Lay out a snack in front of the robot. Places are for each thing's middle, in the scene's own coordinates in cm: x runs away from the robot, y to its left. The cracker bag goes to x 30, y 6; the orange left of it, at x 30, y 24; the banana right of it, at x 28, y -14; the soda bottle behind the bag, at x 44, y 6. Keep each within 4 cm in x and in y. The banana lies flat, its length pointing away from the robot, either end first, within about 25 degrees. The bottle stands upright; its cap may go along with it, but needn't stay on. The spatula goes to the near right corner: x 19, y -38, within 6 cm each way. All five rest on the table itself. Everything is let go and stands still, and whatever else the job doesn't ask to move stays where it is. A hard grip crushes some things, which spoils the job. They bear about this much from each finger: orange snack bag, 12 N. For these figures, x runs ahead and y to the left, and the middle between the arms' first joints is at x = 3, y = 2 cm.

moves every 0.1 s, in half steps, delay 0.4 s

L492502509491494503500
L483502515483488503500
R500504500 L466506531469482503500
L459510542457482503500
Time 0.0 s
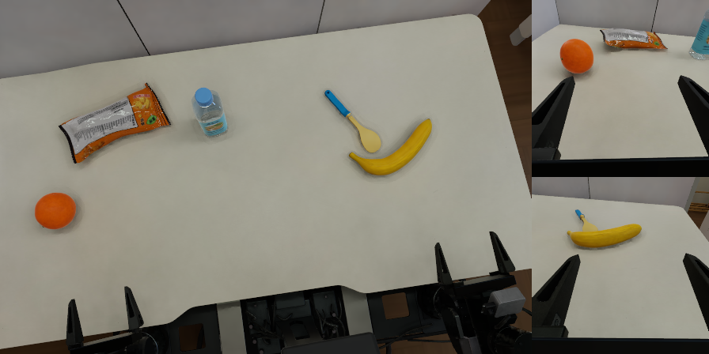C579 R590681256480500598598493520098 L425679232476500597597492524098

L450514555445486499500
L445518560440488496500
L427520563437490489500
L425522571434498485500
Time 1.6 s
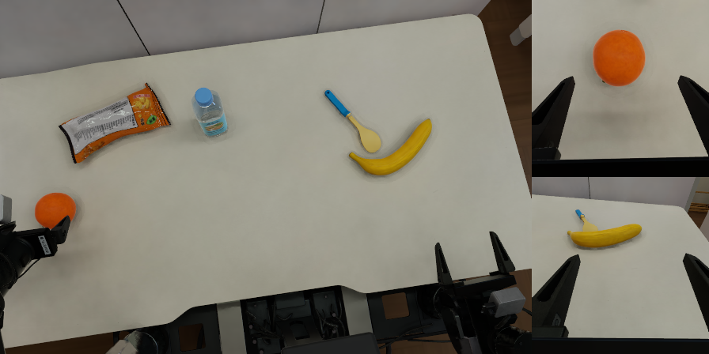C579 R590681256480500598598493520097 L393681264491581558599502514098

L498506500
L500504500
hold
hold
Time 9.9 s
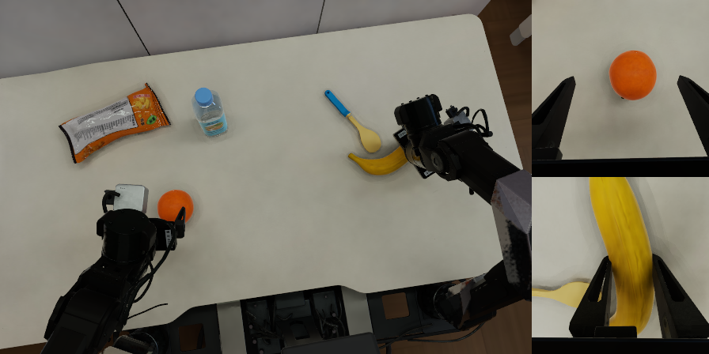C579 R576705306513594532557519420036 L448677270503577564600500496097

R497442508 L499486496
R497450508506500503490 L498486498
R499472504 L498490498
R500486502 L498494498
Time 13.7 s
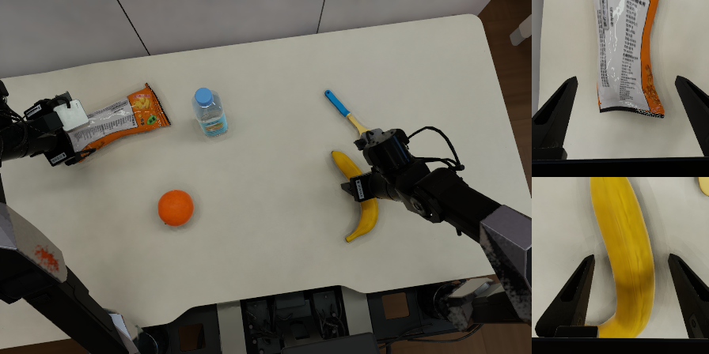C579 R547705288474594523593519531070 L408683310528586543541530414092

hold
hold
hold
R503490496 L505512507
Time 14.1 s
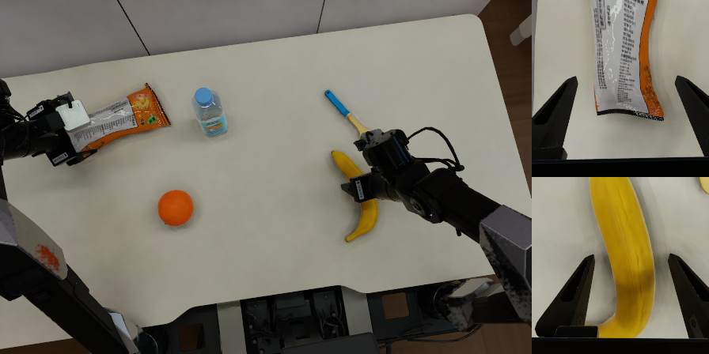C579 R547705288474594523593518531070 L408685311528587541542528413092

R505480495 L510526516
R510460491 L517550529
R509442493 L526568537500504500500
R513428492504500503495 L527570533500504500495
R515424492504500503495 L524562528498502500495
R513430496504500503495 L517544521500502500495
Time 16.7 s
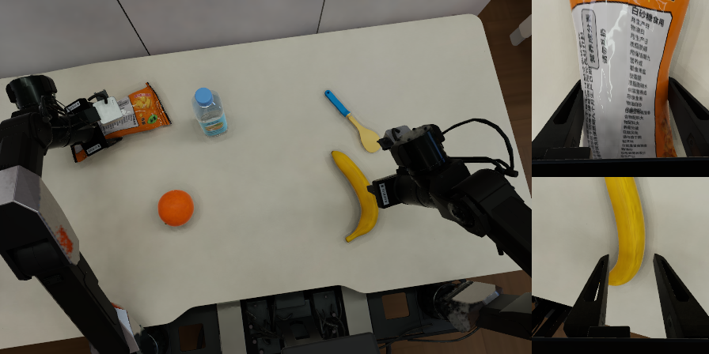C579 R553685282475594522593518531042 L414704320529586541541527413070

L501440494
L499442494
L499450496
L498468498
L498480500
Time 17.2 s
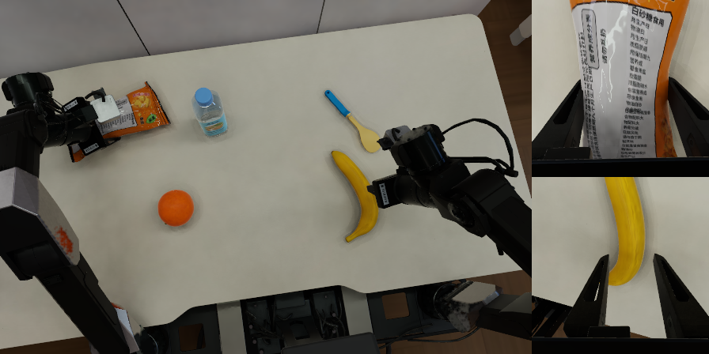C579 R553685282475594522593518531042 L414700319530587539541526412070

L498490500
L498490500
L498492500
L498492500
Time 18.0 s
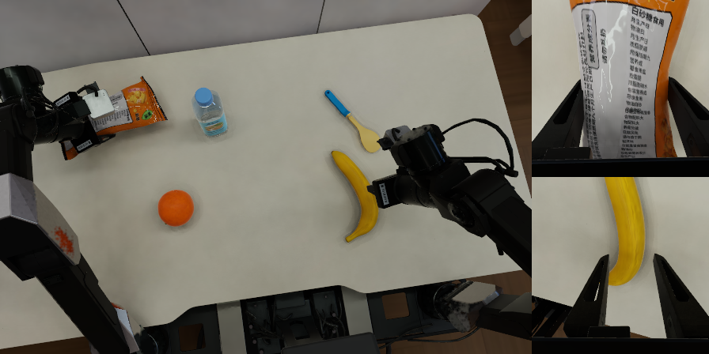C579 R553685282475594522593518531042 L414693319529587540541526413070

L500494500
hold
hold
hold
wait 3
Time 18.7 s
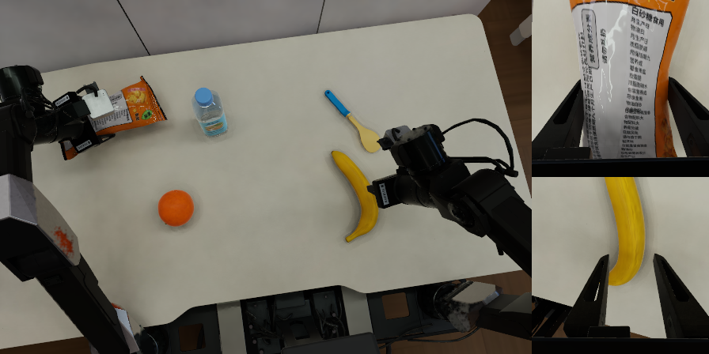C579 R553685282475594522593518531042 L414693318529587540541527413070

L507480497504500501500
L513460494508502501507
L529422485514504502500
L544396477518504501500
L565392452510504500500
L576400432500506500500
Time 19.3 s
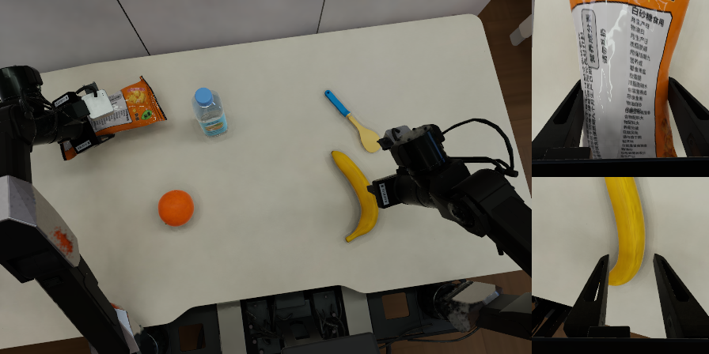C579 R553685282475594522593518531042 L415691318529586541541528413070

L586434409490506500500
L588460399488506500500
L594480390492508499500
L595486390498508500500
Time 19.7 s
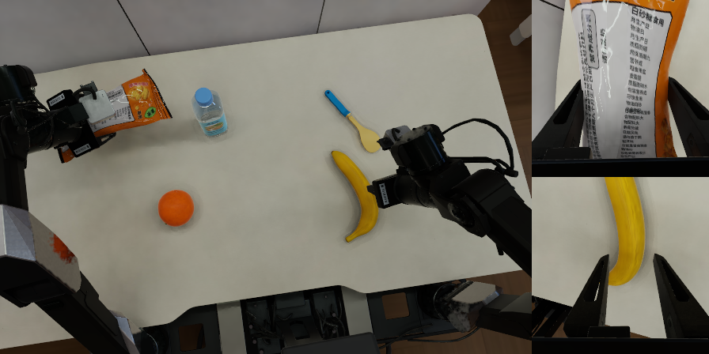C579 R553685282475594522593518531042 L423674312530584546539533414070

R498500510502498500500 L609488407504506501500
R497502520502494498500 L620486423506508501500
R496504534504492499500 L634490452506512501500
R495508544507492497500 L641494471504510501500
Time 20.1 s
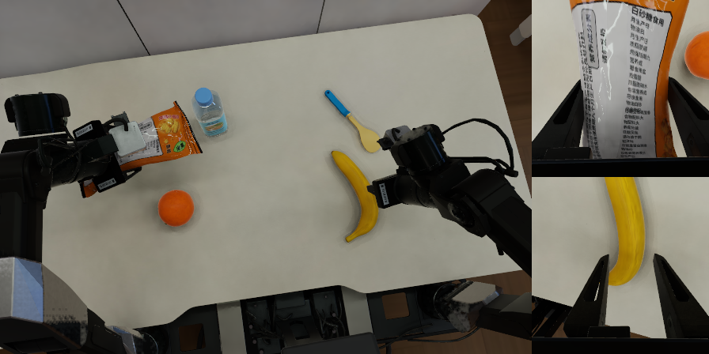C579 R553685282475594522593518531042 L440669293531587538537525411070

R494512558509488497500 L646504490502510498500
R493512568509484497500 L647514496500512500500
R493514578511486496500 L627552505498510502500
R490516582511484496500 L608590506495510503500
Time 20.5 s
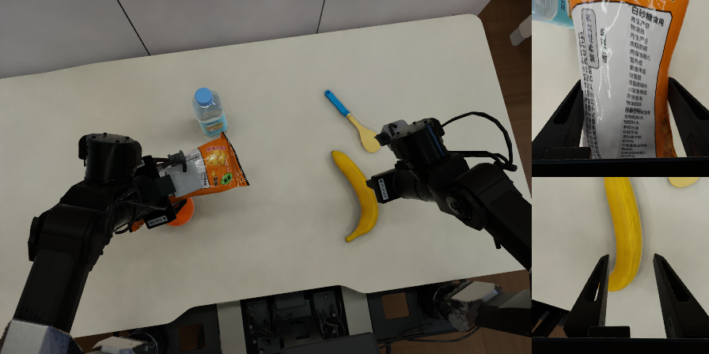C579 R552685286474594524592516536042 L463667280531587539535527410070

R490516582511482498500 L566630503493508505500
R490516582511484498500 L538650500493506505500
R492514574511486498500 L511642498491504505500
R491512565511486498500 L503622496493504505500
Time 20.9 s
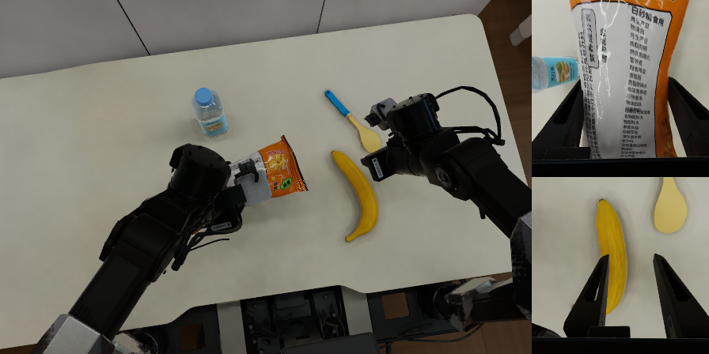C579 R550687299474593527587511548042 L487669279535584541532530410070

R495510554509490497500 L500588500495502503500
R496508546506492499500 L502568500
R498506534504494499500 L502550500
R500504526502496498500 L502540500
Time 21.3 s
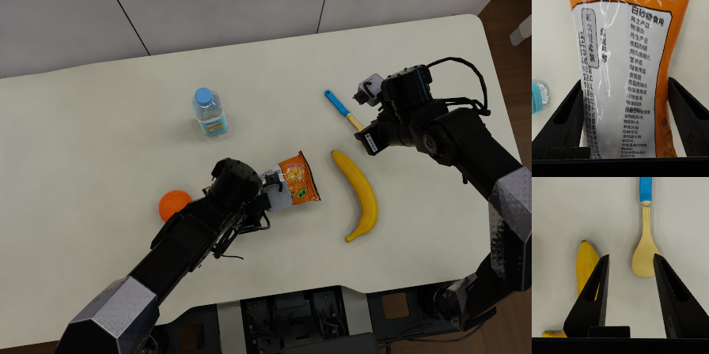C579 R548690313472591531580504559042 L494692279536585538528529409070

R500502514 L502530500495500503522
R501502508 L502524500495500503522
L502520498496500501513
L502520498
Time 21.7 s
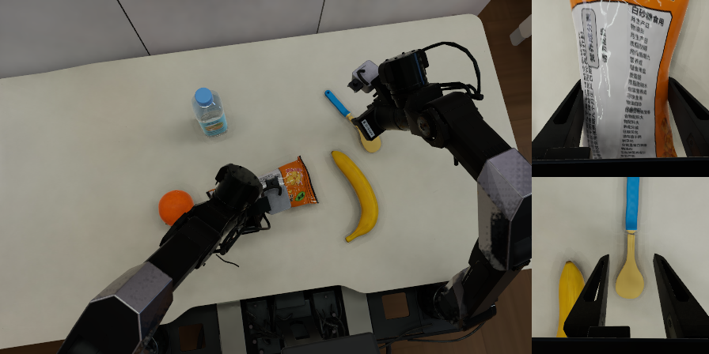C579 R547691321472590533577501564042 L494700280536585538528529408070

L500518498
L500518498
L500514498
L500510498
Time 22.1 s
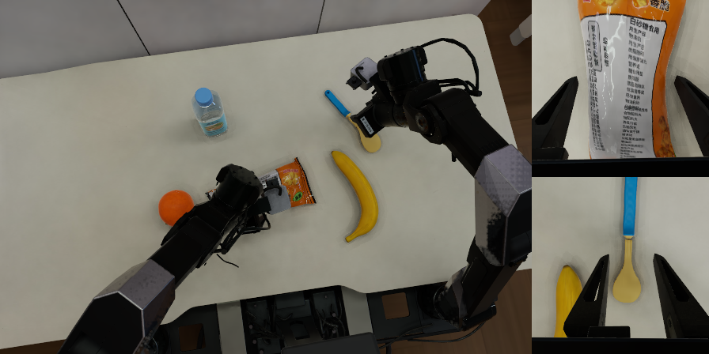C579 R547691322472590534576500565042 L494701280536585538528529408091

L500504500
hold
hold
hold
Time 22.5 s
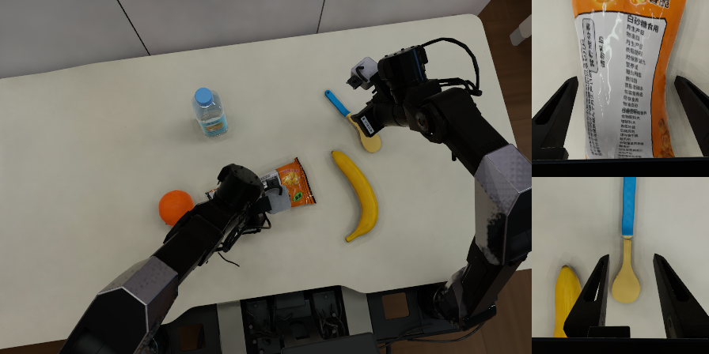C579 R547691323472590534576500564042 L494703280535586537528528408091

R493518505 L497488495
R488534510500502502500 L491476490
R482558513 L483454483
R480574513498504500500 L477432478
R480564509 L473404477507490493500
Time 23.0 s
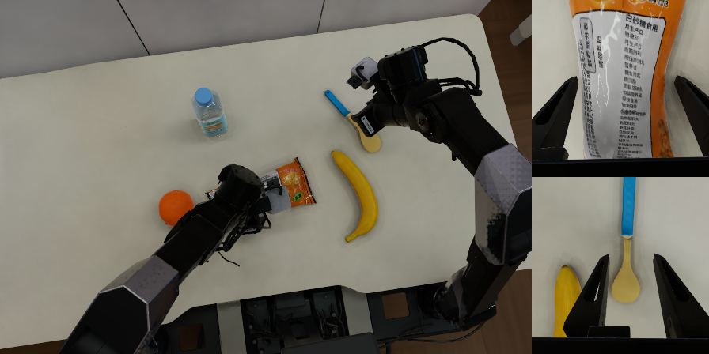C579 R547691323472590534576500564042 L494704280535586536528527408091

R483548503 L466392476508480489500
R488528502498500500486 L463394482508474487505
R489518502500500500486 L464398488509472485505
R492510499500498498464 L450424498509472485500
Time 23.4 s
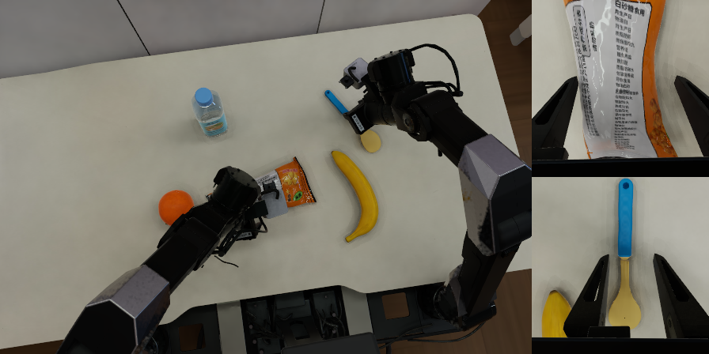C579 R545699327471589536578500563042 L492701276533588533527524407091

R494506497500498498470 L436444506508474487500
R497504495500500500485 L430464506506474489500
R497504495500500500486 L435476503504476490500
R497504495498498500486 L447482501503482492500
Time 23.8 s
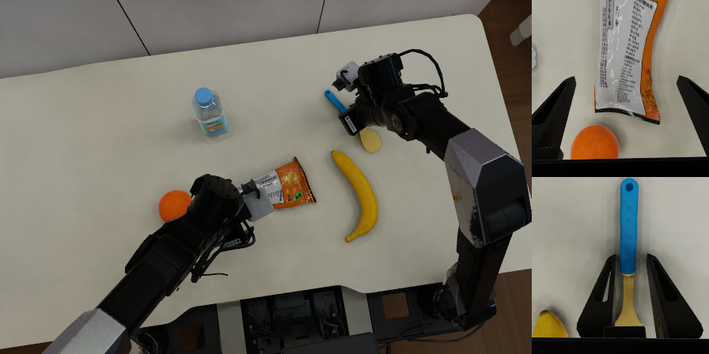C579 R543706328471589535578501562029 L486685272533586539543523413095

R497504495498498500486 L459482501505486493500
R496494497 L478484500505492495500
R496482497 L488484498505496497500
R498462498 L494486497
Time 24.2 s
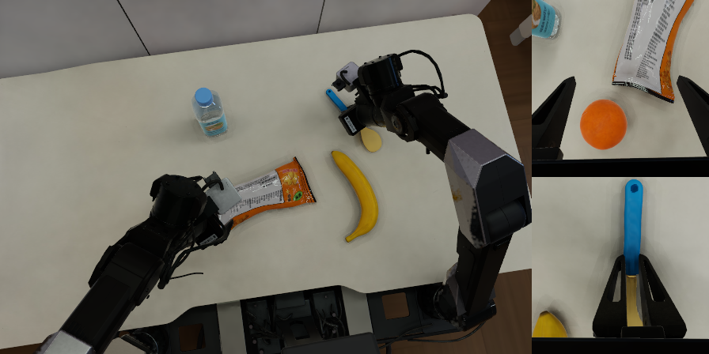C579 R543706328471589535578500562014 L475679274531583546558521421096

R498440502 L494486497
R497440506 L496486497
R497446506 L496486499
R497466504 L496488499
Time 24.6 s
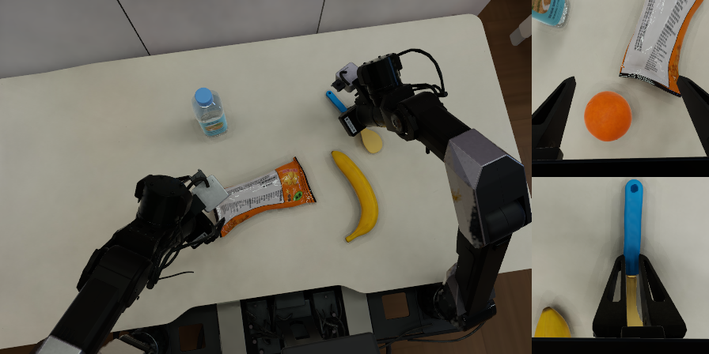C579 R543705327472590533578501563014 L471679274531583547563520425096

R497482504 L498492500
R498492502 L500496500
R498492500
R498492500
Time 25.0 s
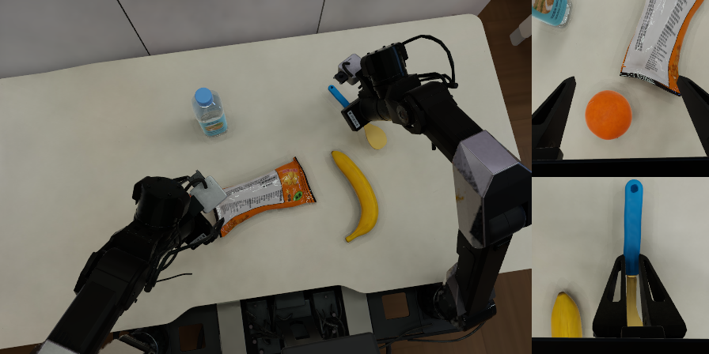C579 R543697327472590533578501563014 L470678274531582548564520425096

R500494500
R500494502
R500496500
hold
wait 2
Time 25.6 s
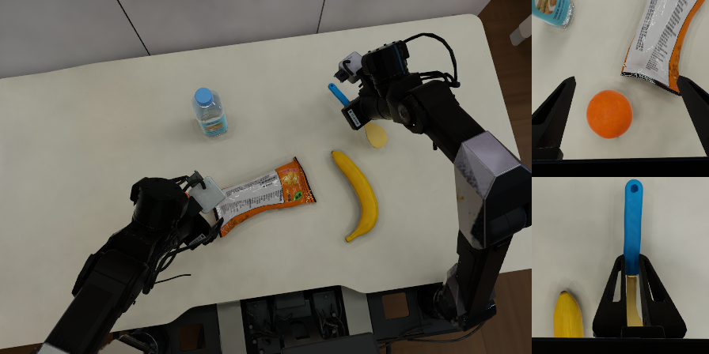C579 R543696328472590533578501563014 L470677274531581549564520426096

hold
hold
R517500485
R535500471500502500490
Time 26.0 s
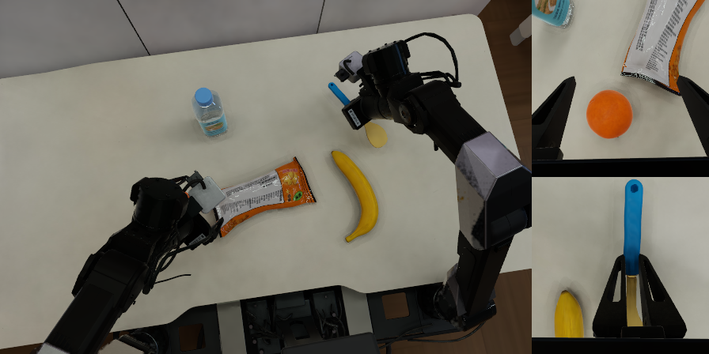C579 R543696328472590534578501563014 L470677274531581549564520426096

R568498443 L499494504502498498500
R595498427500504500490 L498486510505496495500
R613498409498506498490 L496476522508490489500
R615498406500508498490 L495468532509486485500
R616500402500506500490 L494466546513484482500
R618502402500506500490 L492468558515482480500
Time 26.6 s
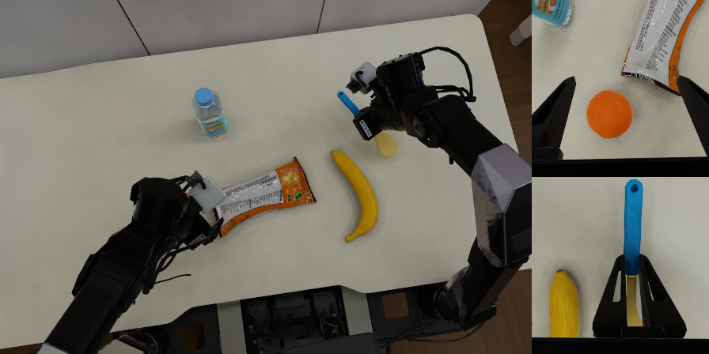C579 R550696320471589534577501563014 L470677274531581549564520426096

R618502404500508500490 L491476567514478478500
R615502406498510500490 L488486573514476476500
R616504404498510500490 L489500577512478478500
R615508406498510502490 L489514577508478479500
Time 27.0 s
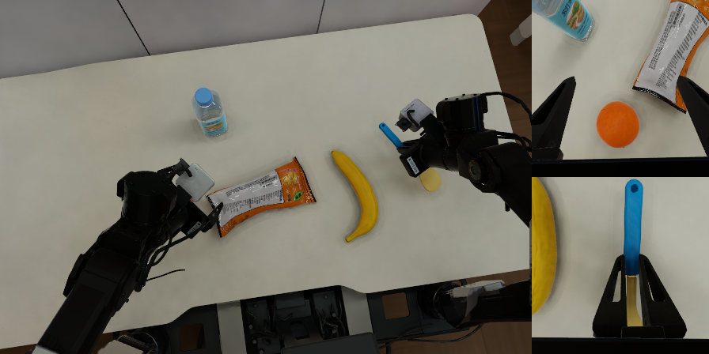C579 R572695302472590535578500562014 L469671281535573558573518434096

R597528419498512502490 L490522571507480481500
R580544436498514502490 L491524565507482483500
R545550459498508502490 L491526553502486486500
R524548480498508502490 L492524545502488490500
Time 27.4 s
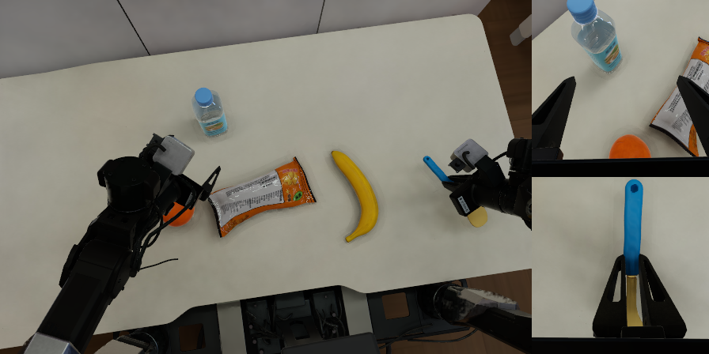C579 R593695284473590535578499562014 L467664294537558573585511448096

R506538491 L494524536499490492500
R503528492 L497524528499492494500
R501514496498500502529 L497524518
R500508498498502502529 L498522510
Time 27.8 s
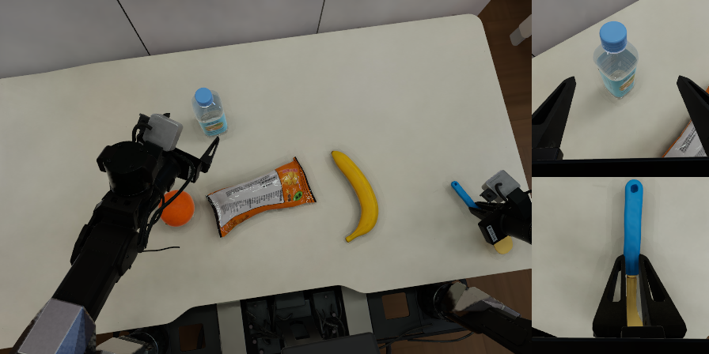C579 R606701274475589537581499558014 L466663304535548580590504457096

R500506498498502500522 L499520506
R500504498 L499520506
R500504498 L499520506
R502504498 L499518506
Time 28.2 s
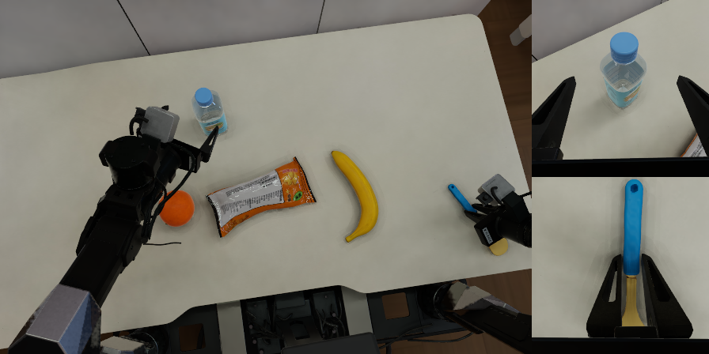C579 R607706273475589537582499558029 L465664309534544583592501462096

R502502498 L499516504
L500508502
L500504502
hold
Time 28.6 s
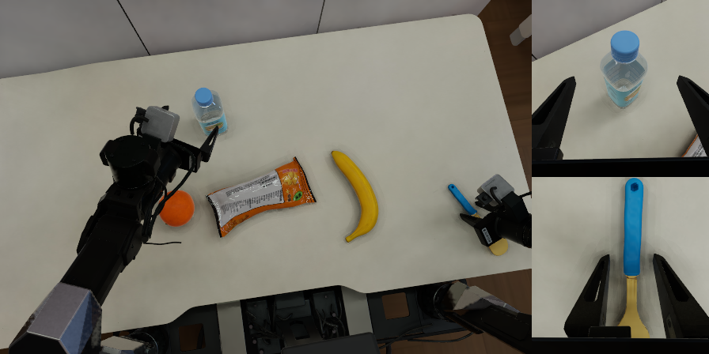C579 R607707273475589537582499558041 L465665309534545583593501462096

hold
hold
hold
R503486494500504502500 L505514509
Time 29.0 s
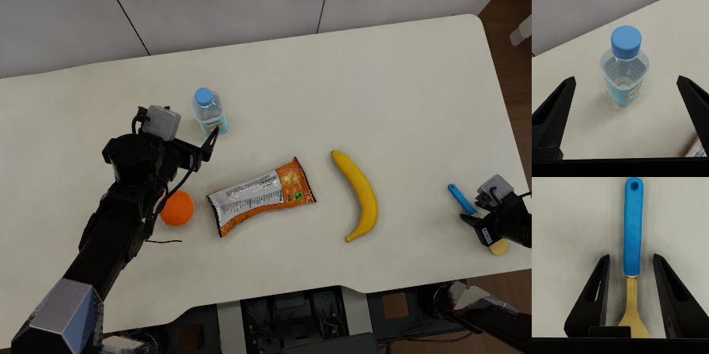C579 R607707273475590537582499558041 L465666309533546582593500462096

R508474489500506502500 L507528517
R516448487502514498507 L515554533
R519426485506520499507 L521574544
R521406485512528498540 L523578542
R520398487516534499540 L522572536494504501500
R504410501519522497535 L518550525
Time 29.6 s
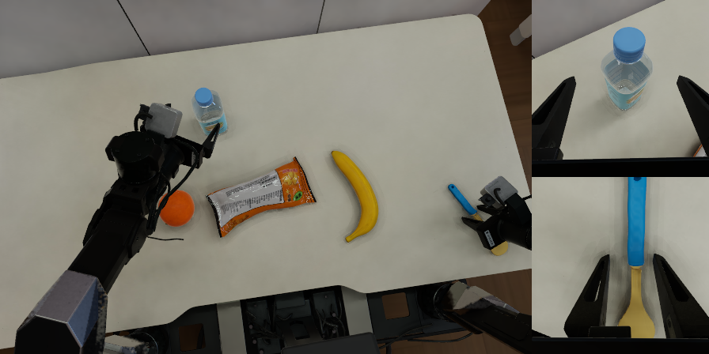C579 R607705270474590535584503555043 L466669312533545583593501463096

R492424513517508497516 L515534521
R481454519512494498506 L514518514500502500478
R478476521510488500500 L512512510502502500478
R484490513506490501500 L510506504502502500460
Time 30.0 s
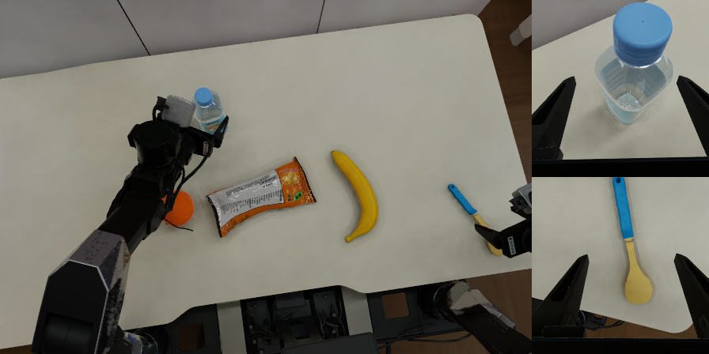C579 R610688267482588544592500538086 L468681320533547582593500463096

R491494507 L506502501500500500460
R495496503 L504502501500500502460
R498496502 L504502501500500502460
R498496502 L502502500500500500460
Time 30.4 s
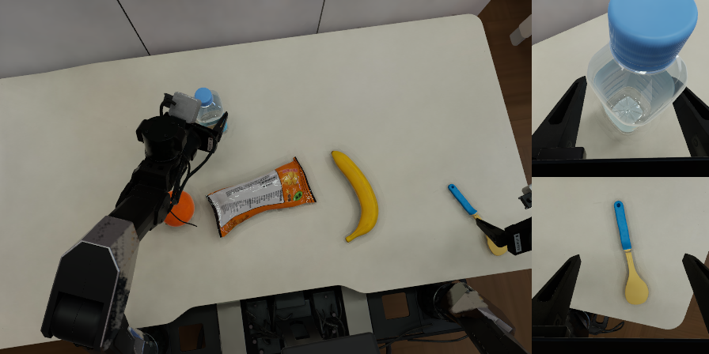C579 R608681270482584550592497539096 L470685322533547582593500462071

R498496502 L502494500
L502484498
L502464498
L502446498
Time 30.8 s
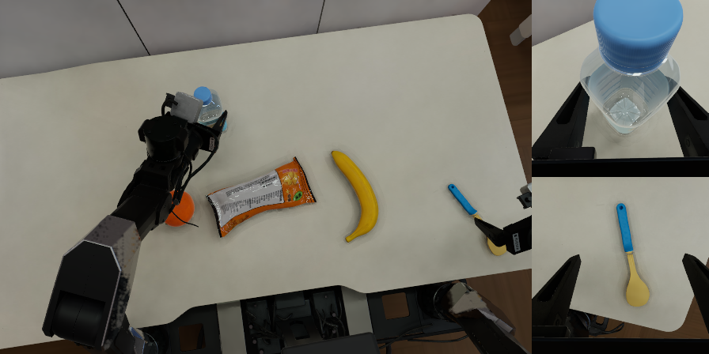C579 R607680270481584550592497540096 L470685322533546582593500462067

L502440498
L502432498508502499490
L502434502512502498490
L503436505515500496490
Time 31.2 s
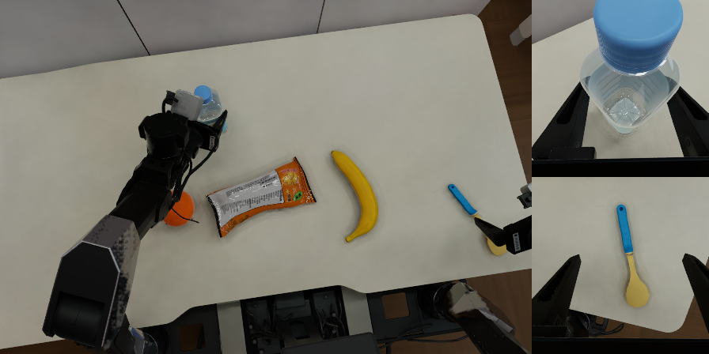C579 R607680270481584551591497540096 L470685323533550581593500463067

L504442503515500496490
L504446503515502496490
L504446503515502496490
L504446503515502494490
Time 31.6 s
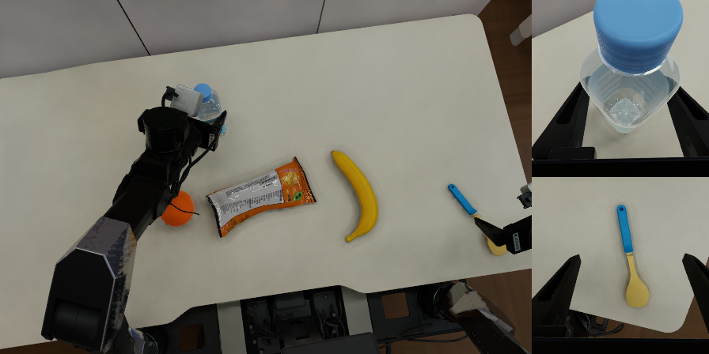C579 R607680270481584551591497540096 L470683322532554578593499463067

L504454503513502496490
L504472503509500497490
L502488500
hold
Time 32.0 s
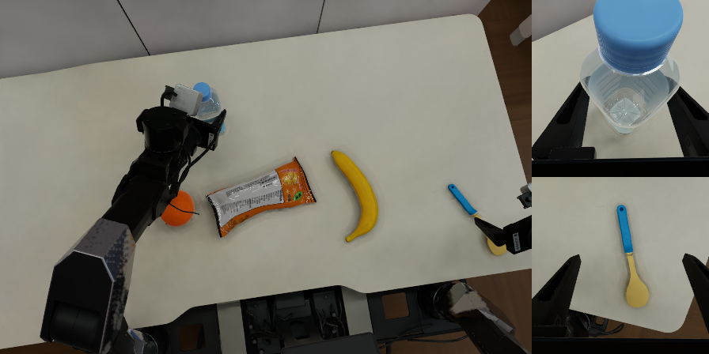C579 R607680270481584551591497540096 L470681322532552579593500463067

hold
hold
hold
L517500495
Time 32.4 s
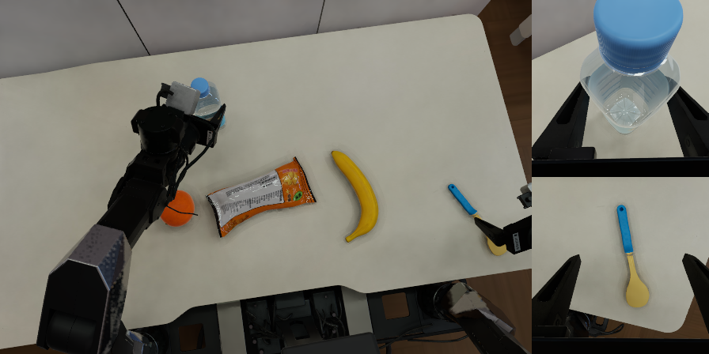C579 R607680270481584551591497540096 L470676322533548581593500463067

L534498490
L570500479
L592502473
L598520472
L589536474
L555556485
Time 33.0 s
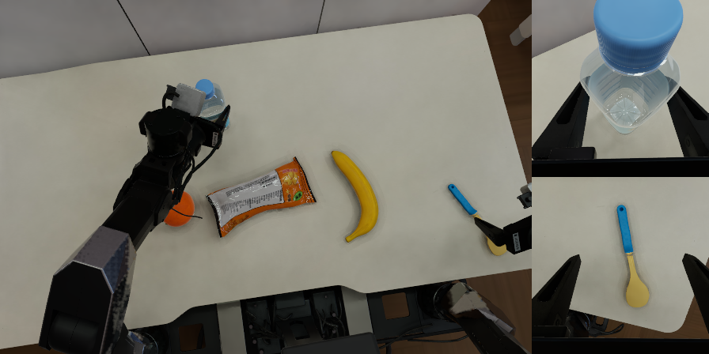C579 R607680270481584551591497540096 L474676321531548582593500464067

L530572493493502505490
L508566501493500505490
L501552504493500503490
L501534504496500501531
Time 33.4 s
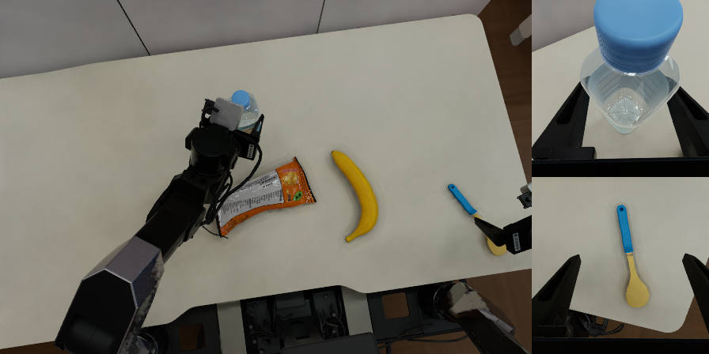C579 R607680270481584551591497540096 L490676316534544583593500463067

L501526504496500501531
L500528502493498503526
L495542495489498506507
L495542495489500506500
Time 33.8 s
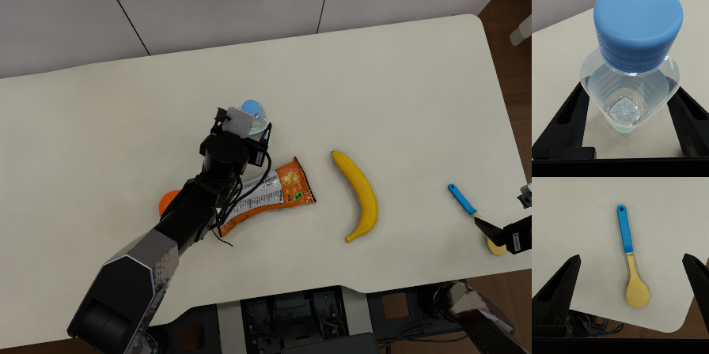C579 R607680270481584551591497540096 L492683316534545582592500462069

L497544495489500506500
L497534495491500505500
L496530497493500505500
L498522498495500503500
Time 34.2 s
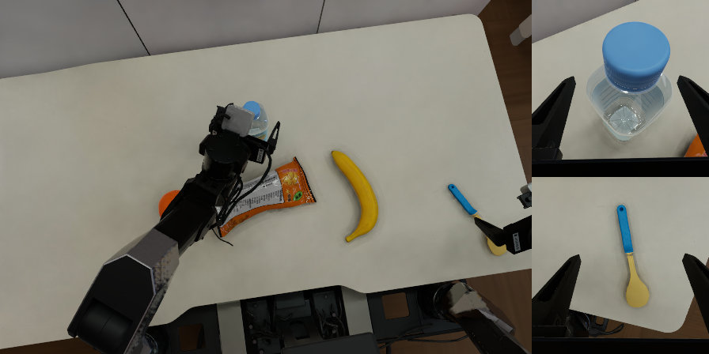C579 R607680270481584551591497540096 L493681317534542584593500462096

L500510500
L500504500
hold
hold
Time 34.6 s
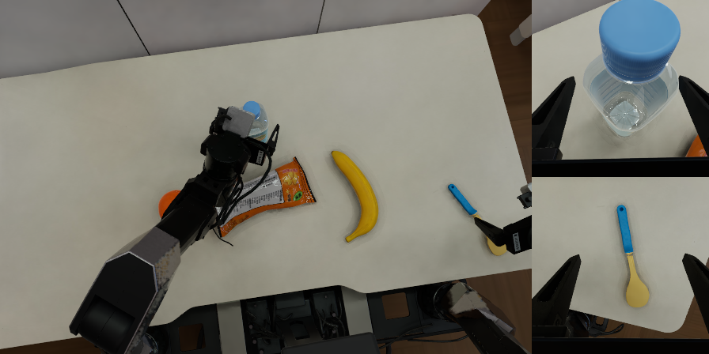C579 R607680270481584551591497540096 L493684316534545583593500462096

hold
L494484489
L490468476
L476436449500498500500
L465396433
L441386419500494498500
